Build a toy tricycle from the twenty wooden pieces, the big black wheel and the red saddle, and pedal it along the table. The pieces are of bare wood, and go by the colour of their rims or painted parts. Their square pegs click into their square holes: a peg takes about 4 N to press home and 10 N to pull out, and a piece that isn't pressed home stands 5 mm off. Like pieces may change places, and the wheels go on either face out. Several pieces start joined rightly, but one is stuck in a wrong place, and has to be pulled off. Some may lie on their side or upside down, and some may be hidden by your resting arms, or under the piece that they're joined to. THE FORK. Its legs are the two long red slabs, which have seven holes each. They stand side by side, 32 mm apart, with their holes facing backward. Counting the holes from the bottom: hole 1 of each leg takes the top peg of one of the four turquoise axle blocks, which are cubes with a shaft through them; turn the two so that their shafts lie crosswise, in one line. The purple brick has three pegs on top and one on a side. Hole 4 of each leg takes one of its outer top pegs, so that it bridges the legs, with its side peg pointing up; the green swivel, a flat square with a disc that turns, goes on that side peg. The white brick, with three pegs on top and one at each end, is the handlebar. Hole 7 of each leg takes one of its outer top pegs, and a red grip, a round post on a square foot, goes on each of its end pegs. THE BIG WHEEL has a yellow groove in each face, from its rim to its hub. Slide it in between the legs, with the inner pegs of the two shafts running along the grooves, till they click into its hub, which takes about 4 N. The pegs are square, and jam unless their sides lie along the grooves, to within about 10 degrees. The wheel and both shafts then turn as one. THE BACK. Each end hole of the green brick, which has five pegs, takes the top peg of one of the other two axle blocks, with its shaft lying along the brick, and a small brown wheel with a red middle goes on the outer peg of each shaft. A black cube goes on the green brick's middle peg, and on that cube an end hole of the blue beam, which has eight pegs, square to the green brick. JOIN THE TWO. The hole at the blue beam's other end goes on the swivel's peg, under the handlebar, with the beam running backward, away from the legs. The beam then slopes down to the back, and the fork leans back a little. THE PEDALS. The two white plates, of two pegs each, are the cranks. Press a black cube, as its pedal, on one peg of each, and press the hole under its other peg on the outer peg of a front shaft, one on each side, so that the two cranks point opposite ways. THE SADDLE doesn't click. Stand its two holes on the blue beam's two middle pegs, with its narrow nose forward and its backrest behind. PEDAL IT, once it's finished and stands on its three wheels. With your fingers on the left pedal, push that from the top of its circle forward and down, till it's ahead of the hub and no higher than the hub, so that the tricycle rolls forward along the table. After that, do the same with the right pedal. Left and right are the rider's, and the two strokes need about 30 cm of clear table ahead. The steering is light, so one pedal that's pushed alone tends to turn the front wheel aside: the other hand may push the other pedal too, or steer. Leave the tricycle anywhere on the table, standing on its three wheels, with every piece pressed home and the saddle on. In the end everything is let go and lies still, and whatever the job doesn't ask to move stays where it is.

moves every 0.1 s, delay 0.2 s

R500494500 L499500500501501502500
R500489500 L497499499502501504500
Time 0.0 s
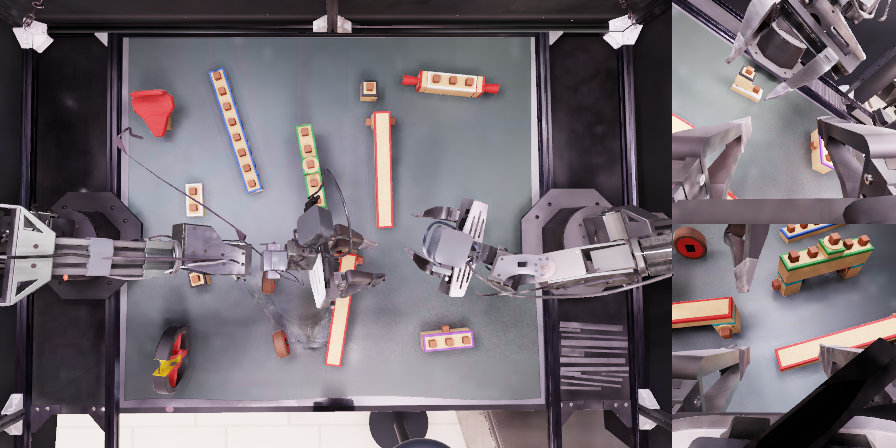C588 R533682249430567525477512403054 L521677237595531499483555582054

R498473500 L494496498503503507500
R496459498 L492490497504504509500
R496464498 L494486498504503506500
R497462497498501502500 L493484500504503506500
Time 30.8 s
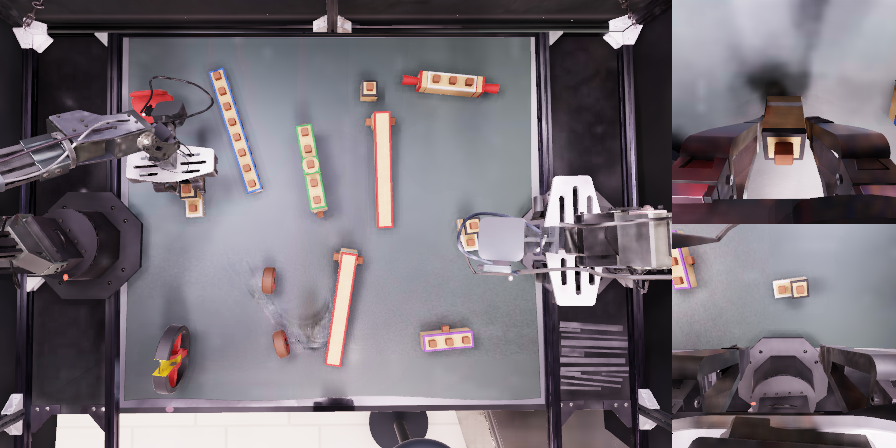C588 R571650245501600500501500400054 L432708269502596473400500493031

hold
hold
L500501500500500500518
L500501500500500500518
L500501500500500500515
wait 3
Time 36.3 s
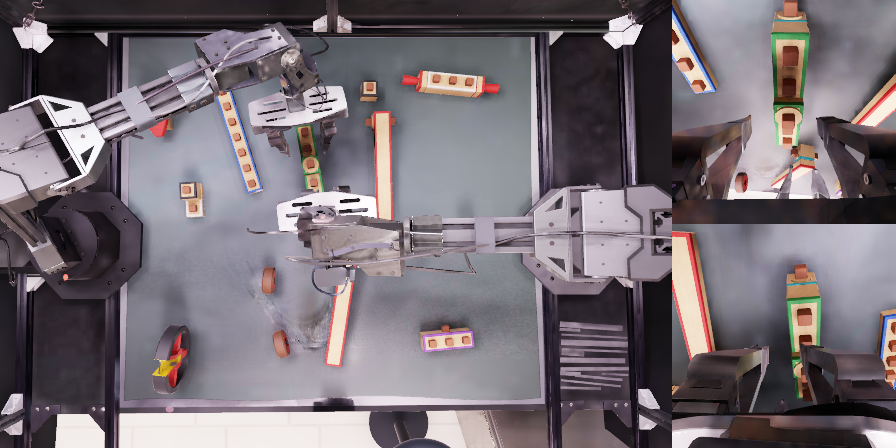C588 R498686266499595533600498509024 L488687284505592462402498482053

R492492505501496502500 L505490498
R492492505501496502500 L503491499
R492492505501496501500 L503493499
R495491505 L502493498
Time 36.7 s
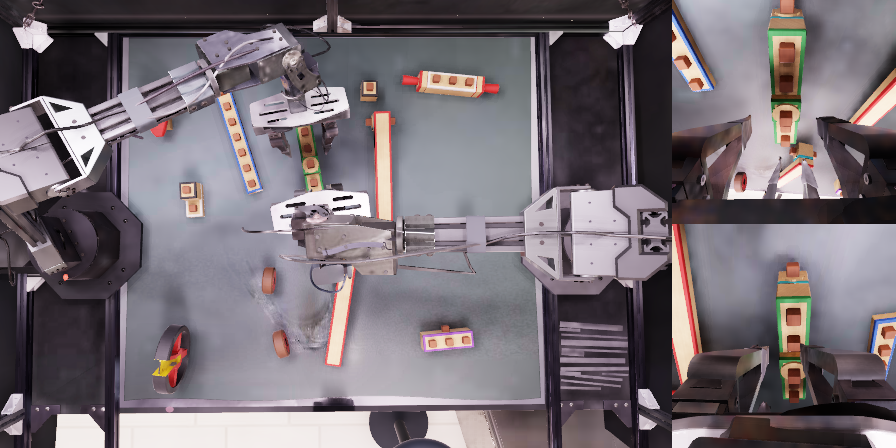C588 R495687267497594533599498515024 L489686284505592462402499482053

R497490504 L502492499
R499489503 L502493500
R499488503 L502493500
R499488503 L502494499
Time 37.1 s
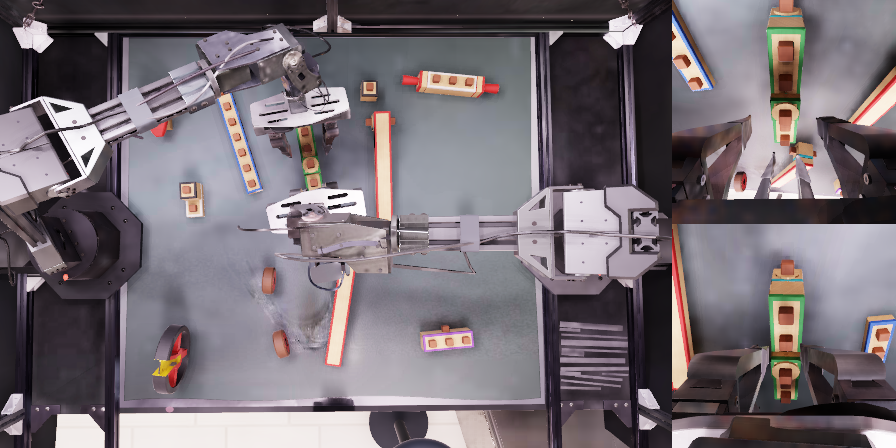C588 R493688267497594533598497518024 L489686284506592462402499482053

R500489503 L501494500
R499489502 L501494499
R500489503 L501494499
R500490503 L501494499
R500489503 L502494499
R499489502 L501494499
R499488503 L501494499
R500489503 L501494499
R499489503 L501494499
R499488503 L501494500
R500489503 L501494499
R499489502 L501494499
R499489502 L501494500
R500489503 L501494499
R499489503 L501495499
R499488502 L501494500
R500489502 L501495499
R500488503 L501495500
R500488503 L501495500
R500489503 L501495499
R500492504 L501497499
R500494504 L501500498
R500498504 L501503496
R500497503 L500502497
R501500503 L499503496
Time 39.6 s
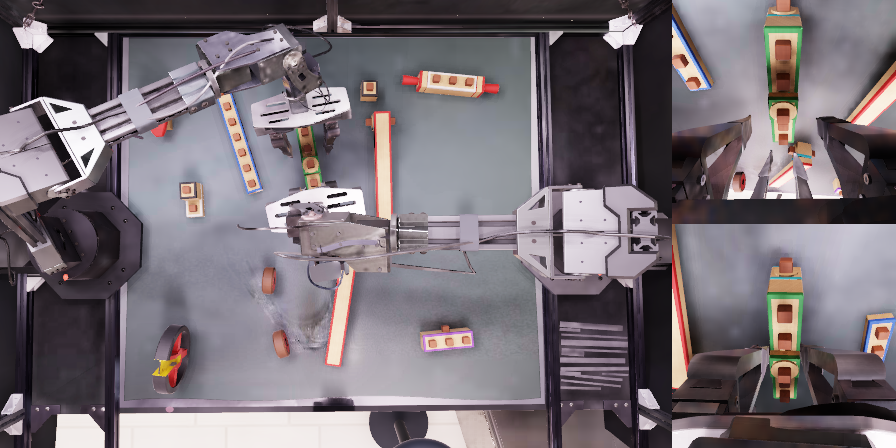C588 R493688268496594534598498518024 L490686284506593463402499482053

R501502503 L499505496
R502505504 L498506496
R502505504 L499506496
R501504504 L499506496
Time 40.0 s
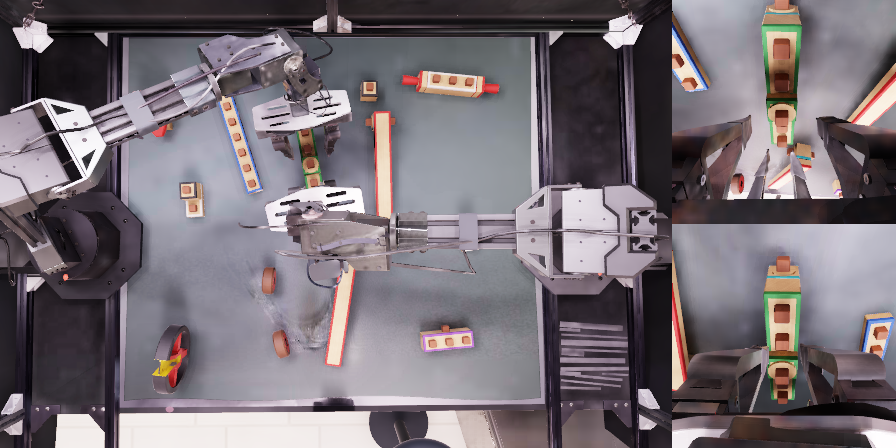C588 R492689268495594534598498519024 L490687283507593463402500482053

R502505504 L499507495
R502505504 L499509495
R502505504 L499510495
R502505504 L498510495
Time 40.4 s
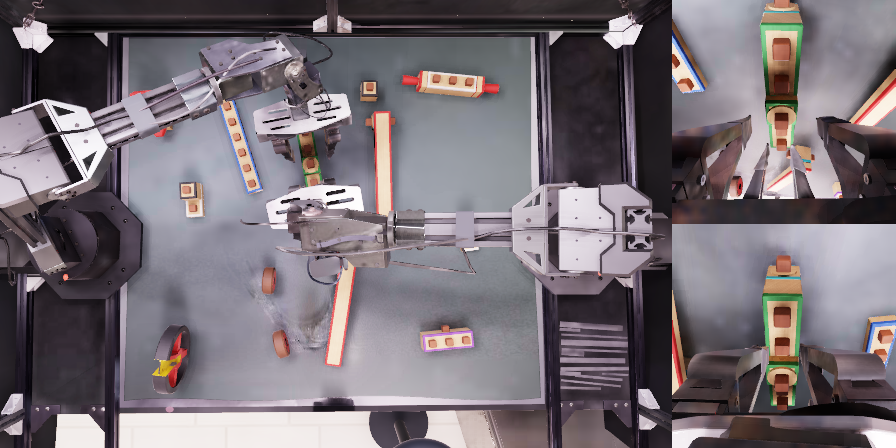C588 R492691269495594534598498519024 L490689282507593463402500481053

R502503503 L498508496
R502503504 L498509496
R502503504 L499510495
R501504504 L499511494
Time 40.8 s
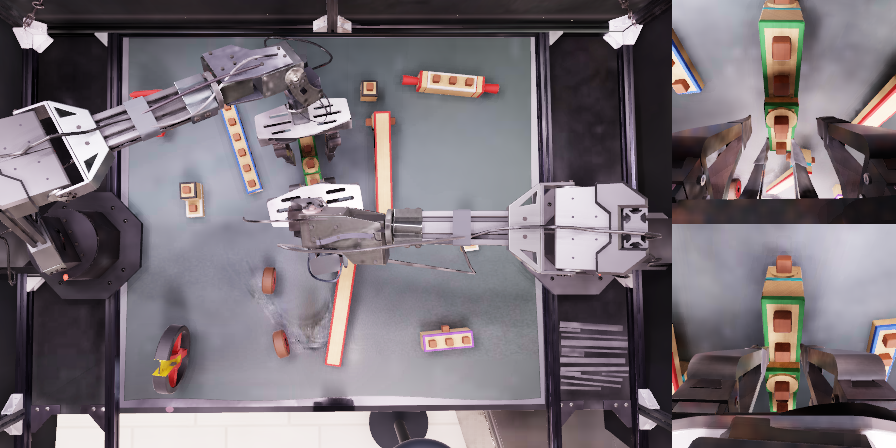C588 R492694270495594534598498519024 L491691281507593463402500481053

R501505505 L498512494
R502504504 L498513495
R503505504 L498512496
R500500500500500500500 L500500500500500500500
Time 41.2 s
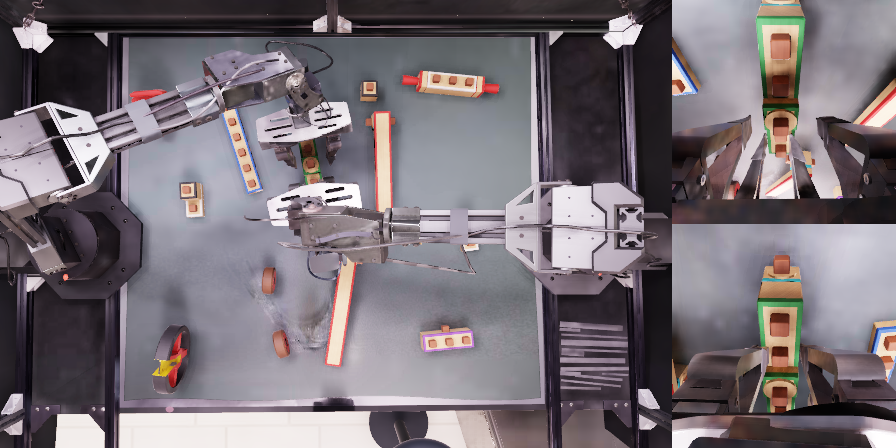C588 R492696270495594534598499519024 L491693280508593464402501481053

R500500500 L500500500
R500499501
hold
L500502500
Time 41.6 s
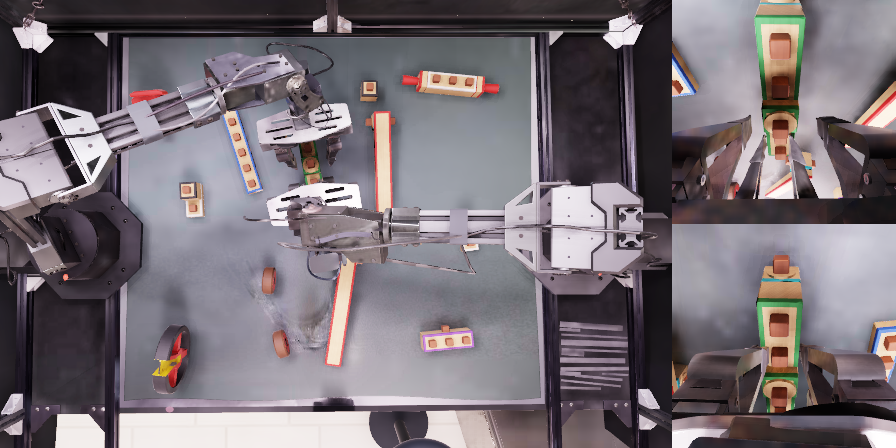C588 R492696270495594534598499519024 L491693280508593464402501481053

L500503499
L499506499
L497509497500501502500
L497508497
L496508497
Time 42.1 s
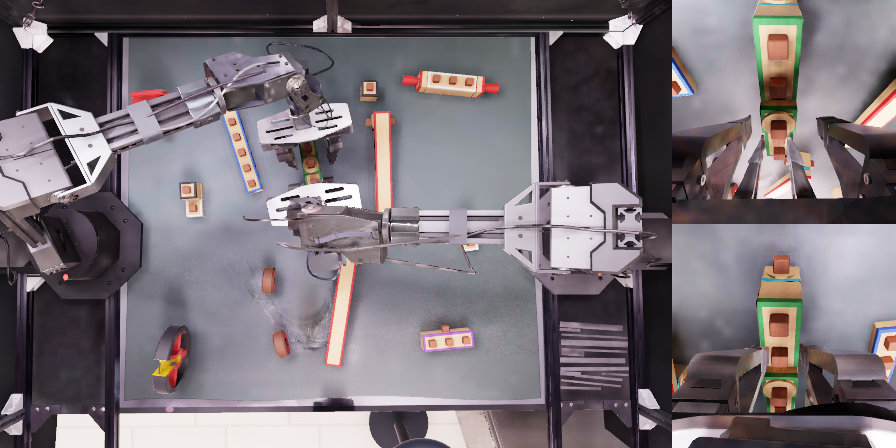C588 R492696270495594534598498519024 L491694280509593464402502481053

L496509497
L496509497
L496508497
L496507497
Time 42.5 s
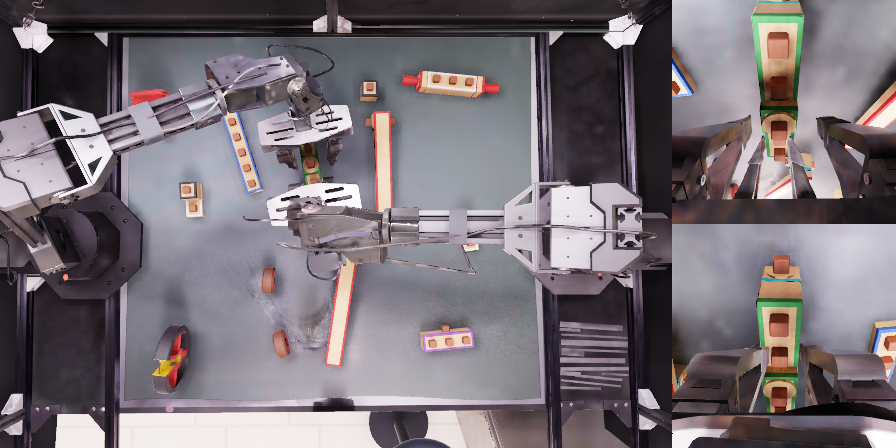C588 R492696270495594534598498519024 L491694280508593464402501481053

L497507498
L497506498
L497506498
L497506498
L497506498
L497506498
L497505498
L497505499
L498504499
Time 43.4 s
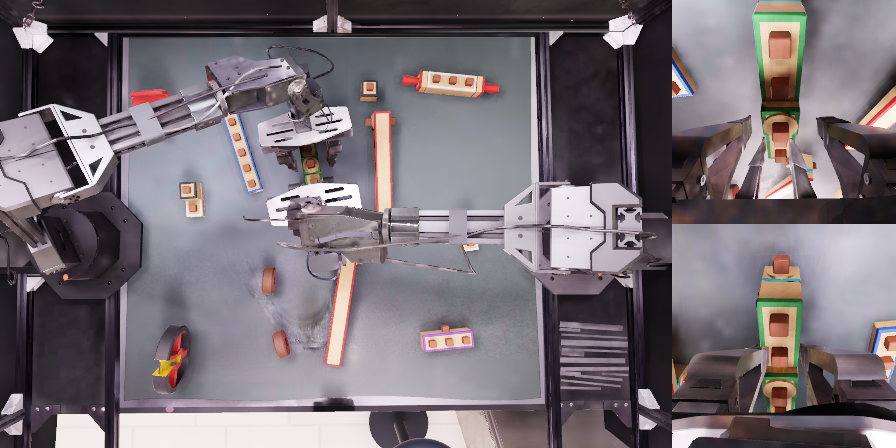C588 R492696270495594534598498519024 L491695279508593464402501481053

L498504499
L498503500
L498503500
L498503500
L498504499
L498504500
L498503500
L498503500
L498503500
L498503499
L499503499
L498503499
L499502500
L499502500
R500499501500500501476 L499502500500501500460
R500499500500500501476 L499501500500501500460
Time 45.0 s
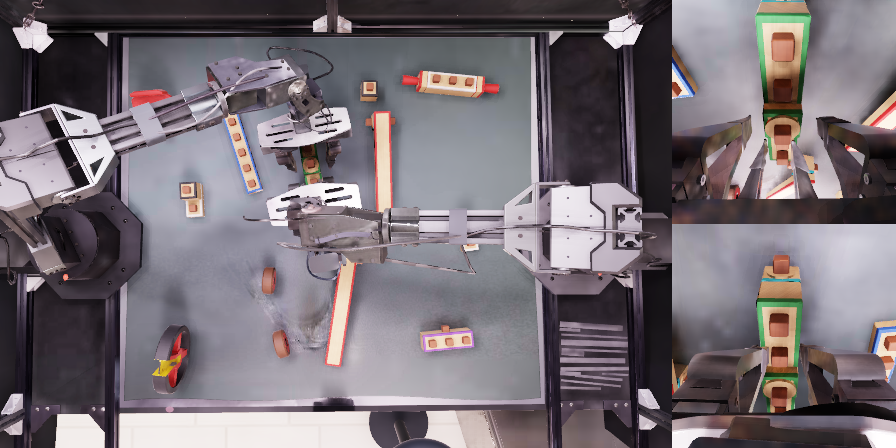C588 R492696270495594534598498519024 L491696279507593464402500481053

R501499501500501500480 L499502500500501500460
R501500500500500500480 L500502500500500500471
R500500500500500500480 L500501500500500500471
L500501500500500500471
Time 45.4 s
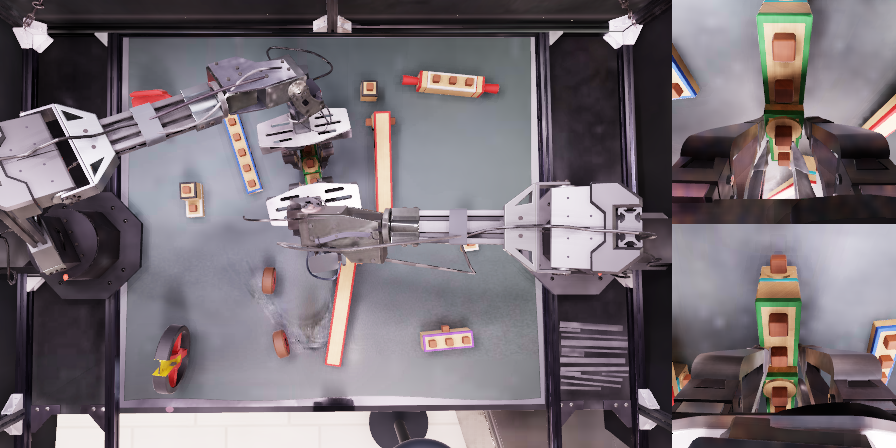C588 R491696271495594534598499519021 L490696279506593464402500482030

hold
R501501500
R501503499
R503507499
R505512498
R506516499
R507520499
R507520498 L500500500
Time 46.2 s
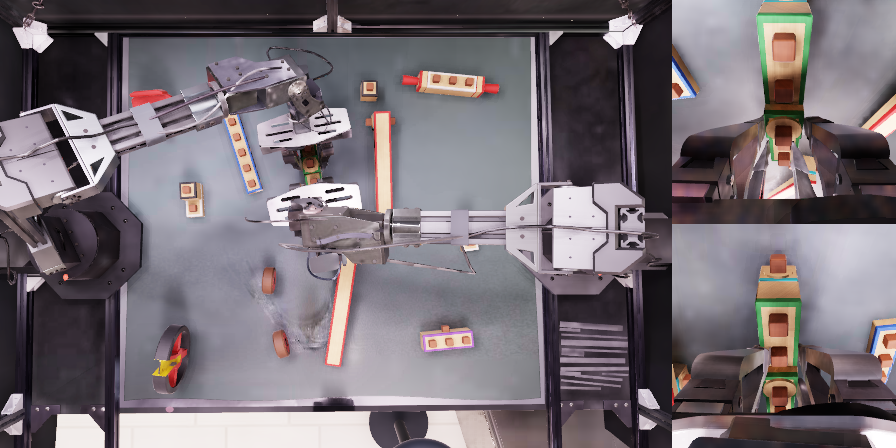C588 R491696271494594535598499519021 L490696279506593464402500482030

R507521499 L501499500
R507521498 L502495500
R507520499498500497490 L502492499
R507521498498500497490 L504490500
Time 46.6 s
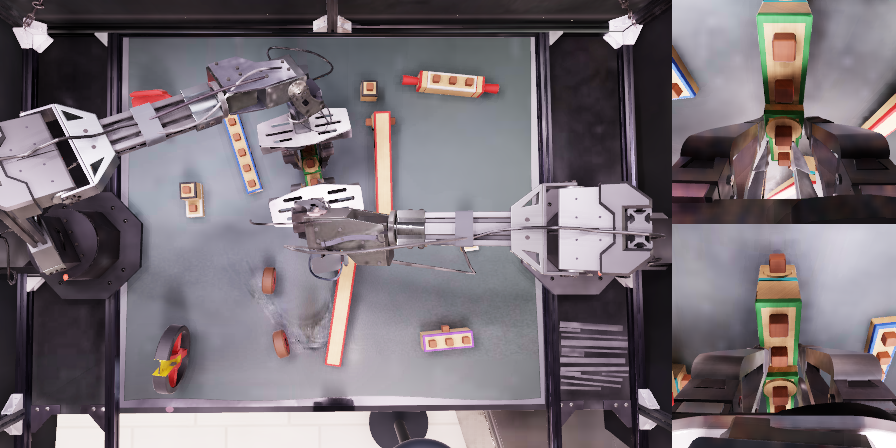C588 R492696271491593536598502519021 L491696279507593464402500482030

R508521498498501496490 L505487501
R508522498498501496490 L506485501
R507520498498500497490 L507483501502500498490
R508521498498501496490 L507481502503500498490
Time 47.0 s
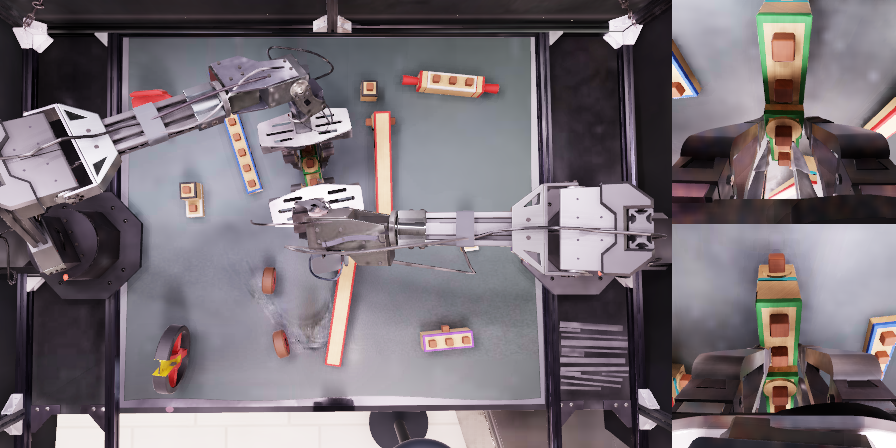C588 R491696271491593536598502520020 L490696279505593463402498482030

R509521498498501496490 L507479503505500497490
R509521497498501496490 L508478505504500497490
R509521497498500495490 L508476505504500496490
R509521497498500495490 L507473509502500495490
